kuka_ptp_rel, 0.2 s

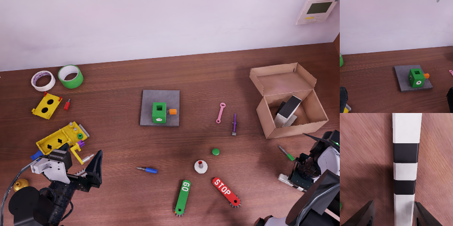R joints -45 89 47 -47 0 81, 175 -418 39, 2 -1 -100, -81 58 -2, 38. L joints 13 26 31 -17 34 0, 244 215 291, 93 -34 -16, -33 -94 12, 94. Camera -1 1 919, 47 -3 -88, -9 -100 -2

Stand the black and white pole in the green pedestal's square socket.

R: PTP_REL {A1 0.01, A2 0.85, A3 -0.84, A4 1.58, A5 0.00, A6 -0.07}
R: GRIP(37.8)
